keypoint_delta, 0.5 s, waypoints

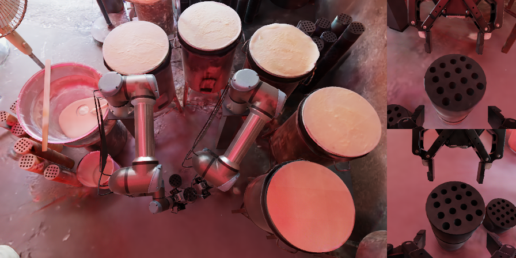R 24 1616 170, -52 82 -24, -43 -1 90, 88. L -70 1617 124, 50 83 24, 43 0 -90, 87. Camera 1834, 0 93 37, 100 0 0

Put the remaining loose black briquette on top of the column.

R504467501501500501500500500 L495467497501501496497501504
